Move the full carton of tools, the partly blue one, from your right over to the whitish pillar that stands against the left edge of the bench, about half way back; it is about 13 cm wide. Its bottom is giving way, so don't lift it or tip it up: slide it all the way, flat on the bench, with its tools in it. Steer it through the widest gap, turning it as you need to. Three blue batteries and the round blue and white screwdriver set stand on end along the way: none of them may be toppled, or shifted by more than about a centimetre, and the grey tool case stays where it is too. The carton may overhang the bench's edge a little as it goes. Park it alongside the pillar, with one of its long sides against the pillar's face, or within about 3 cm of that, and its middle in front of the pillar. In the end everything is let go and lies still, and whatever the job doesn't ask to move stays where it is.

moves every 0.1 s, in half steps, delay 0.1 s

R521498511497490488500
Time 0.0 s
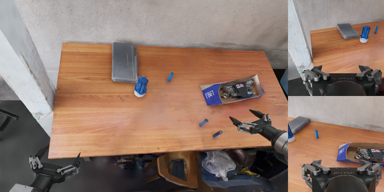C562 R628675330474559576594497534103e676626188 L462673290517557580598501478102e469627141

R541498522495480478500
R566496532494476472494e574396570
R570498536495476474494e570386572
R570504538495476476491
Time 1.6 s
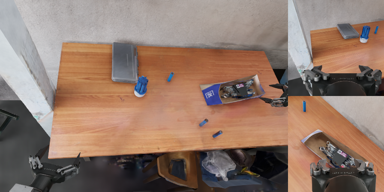C562 R672678361468574560563469571077e689575241 L462673290517557580598501478102e469627141

R561516549497486480495
R555512549499486482500
R555514545499482478495
R555516545497478474500
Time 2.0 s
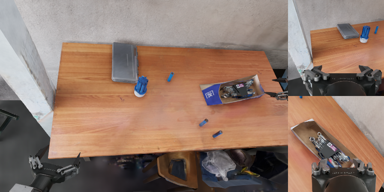C562 R683681370472578555550463578071e683572257 L462673290517557580598501478102e469627141

R549512545496476472494
R544510540498476472500
R540510532497476474500
R536510528497474474500
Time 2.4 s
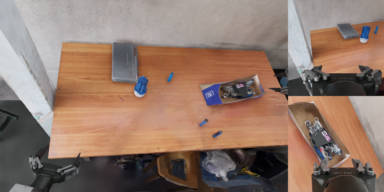C562 R691684378477584549527458586066e676574271 L462673290517557580598501478102e469627141

R532508528497474474500
R527508525497476474500
R519504515499486484500
R515504511499488486495
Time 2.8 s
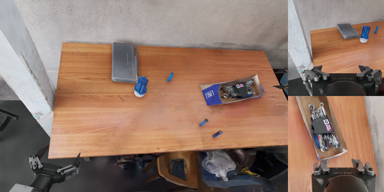C562 R695685382483588544507456590066e669578279 L462673290517557580598501478102e469627141

R517508509497484484495
R509506514497484486500
R509504510499490490500
R510504505499490490500
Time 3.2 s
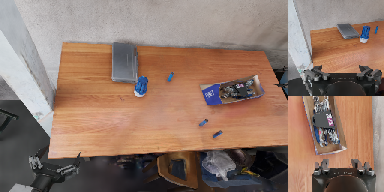C562 R698686384488590542494457590061e666580283 L462673290517557580598501478102e469627141

R510506507499488488500
R511506509499486486500
R509506510499486486500
R504504506500492492500e498512502
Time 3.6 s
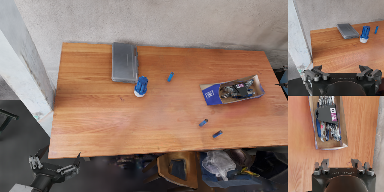C562 R700687385492591541482459589061e665582284 L462673290517557580598501478102e469627141

Re504508496
hold
R504500498
R504500498
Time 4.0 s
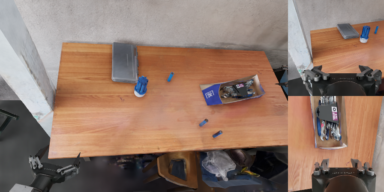C562 R700687386492591540480459589061e665582284 L462673290517557580598501478102e469627141

hold
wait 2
R510522507503508488500
R519544515507514476500
R500566508503506482500
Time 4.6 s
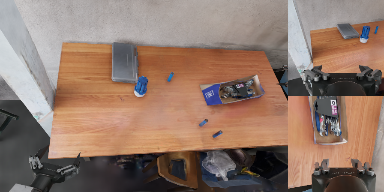C562 R705691388504590543483458589061e664583285 L462673290517557580598501478102e469627141

R488574505500500492500
R498552500
R498546502
R496552506
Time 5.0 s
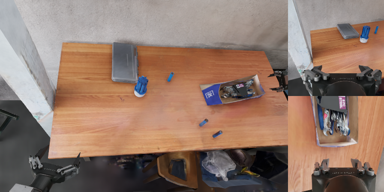C562 R704702388508590544482458589061e661589287 L462673290517557580598501478102e469627141

R484558499
R478546499
R462520502
R448508497500498498500
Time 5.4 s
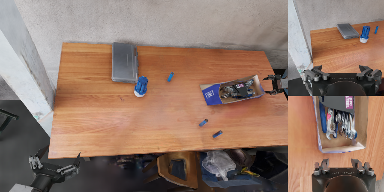C562 R701711387508590543481459589061e659593289 L462673290517557580598501478102e469627141

R432502494496494498500
R425502490492494498500
R411506491488492499500
R397510492484490499500e459470528
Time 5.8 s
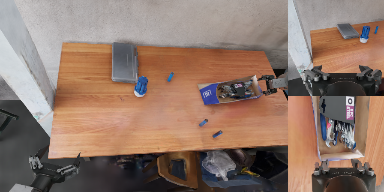C562 R691710386511591540478463590061e657586290 L462673290517557580598501478102e469627141

R418510495488492501500e463480526
R419514490486490501500
R419514484480492501500
R425512490484492503500
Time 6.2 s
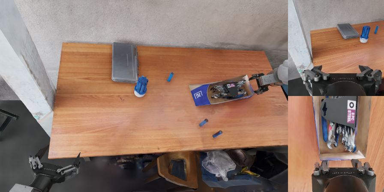C562 R679711384512594531475473593061e652583294 L462673290517557580598501478102e469627141

R419512490486490507500
R427512484486492507500
R425510488486492507500
R444510493492494506500
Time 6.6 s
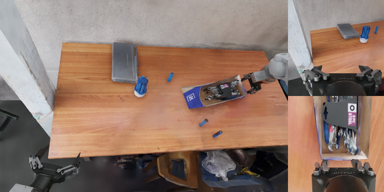C562 R667712383509597522471481594061e647583297 L462673290517557580598501478102e469627141

R456508496494494506500
R460508492494496506500
R456508492494494506500
R456508492494494506500
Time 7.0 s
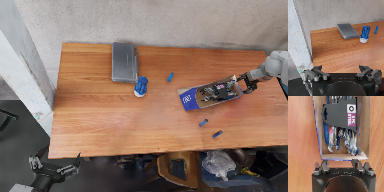C562 R663712382506598520470482594061e645583298 L462673290517557580598501478102e469627141

R460508492494496506500
R464506492496496506500
R466506494496496504500
R464506492496496504500
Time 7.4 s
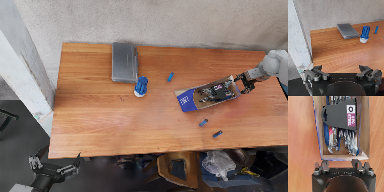C562 R659712381504598518469484594061e645583298 L462673290517557580598501478102e469627141

R466506494496496504500
R472506496496496504500
R476506497
R480506497
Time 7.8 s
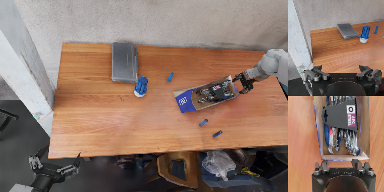C562 R658712381504599517469485594061e644583299 L462673290517557580598501478102e469627141

R480506497
R480506497
R482506497
R490504497
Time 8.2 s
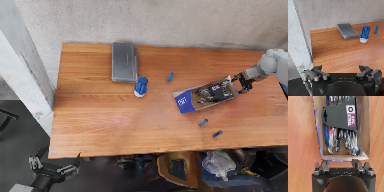C562 R656712381502599517468485594061e644583299 L462673290517557580598501478102e469627141

R494502496
R494502496
R496502498
hold
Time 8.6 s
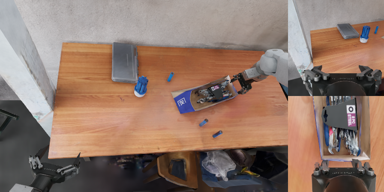C562 R655713381502599516468485594061e643583299 L462673290517557580598501478102e469627141

hold
R468502496498496502495
R439502491494492504495
R417502489489488511490 Le480478495
R417502489485488515492 Le474472495
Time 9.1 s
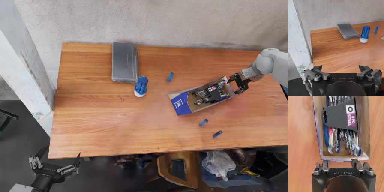C562 R645713379498599512464488593055e641583300 L462672290517557581598501479102e468626141

R448502495489492511494 L502502498
R452502495490494509495
R441500489490494509500
R443502489492494508500 Le472470496
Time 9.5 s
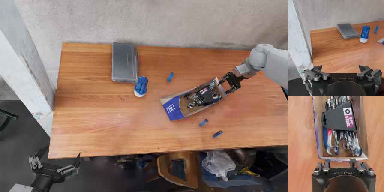C562 R634713377490599503460493591048e637586302 L462673290517557580598501478102e466623140

R441502485490494507500 Le466464496
R443502479490494507500 L502504498
R449502485492496506500
R445502477492496504500
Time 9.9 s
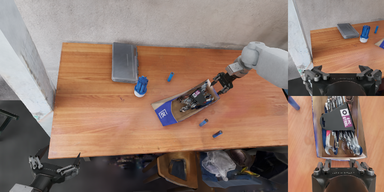C562 R622713373485599496456497590047e633587303 L462673290518557580598501478102e462620140

R440502473492498502500 Le474470499
R457500480 Le470466500
R459502488498506502513
R462502494500514500513
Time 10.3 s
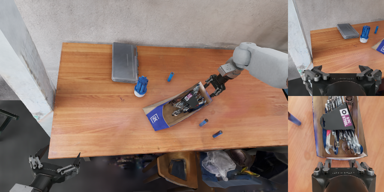C562 R614714369484598493457500590050e631586304 L462673290517557580598501478102e460617140

R454502497498514502529
R454506501498512502522 Le476472501
R456510504500502498533 Le474470501
R456512504502492498523
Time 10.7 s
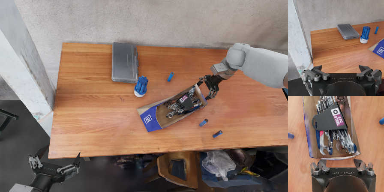C562 R605715369483598493464500593084e628586304 L462673290517557580598501478102e458615140

R445508491502478500515
R445504477502468500500
R444494461500468500487 Le480476501
R445486453500472500487 Le478474503
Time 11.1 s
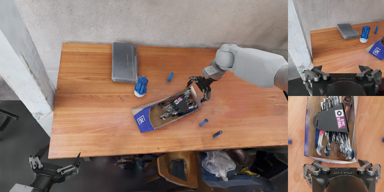C562 R594716365485598491446500584096e624583305 L462673290517557581598501479102e457613140

R457486444502492500490
R465490438502512500500
R472492427498520500500
R476496423496522500500e543472486
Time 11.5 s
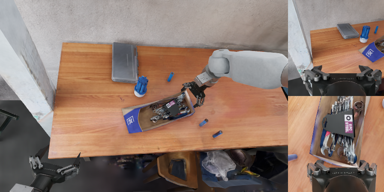C562 R586714354485599493449498586088e625575305 L462673290517557580598501478102e454611140

R474496425498522500500e543480486 Le484480503
R468496428498522502500 Le482480503
R464496428498522502500
R464496430498522500500
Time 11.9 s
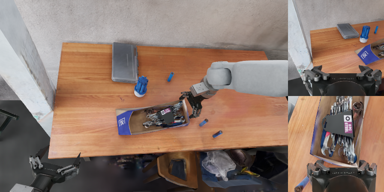C562 R579713341484599496464498593088e631570302 L462673290518557580598500478102e453609140

R462496430498522500500
R460494434498522502500
R458494436498522502500
R457494440498522500500 Le488484503
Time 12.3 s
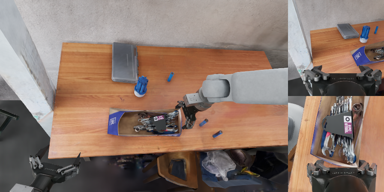C562 R571712329483599499481498598088e633569301 L462673290518557580598500478102e452608140

R453496443498520500500 Le486484503
R449496443498520500500
R447496445498522500500 L502500500494510506500
R445496447498522500500e464496510 L504500498489522515500
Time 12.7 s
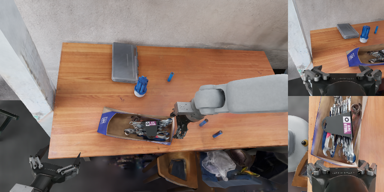C562 R561711319483599501497498600088e632571302 L463673290519558579597501476102e449606142

R443498449498520500500e451490513 L504500498487526517500
R445496455498518498500 L504504498487526515500
R444496461498520500500 L506504500489528513500e431452550
R436496463500520502500e449502511 L508504502487530511500e429448556
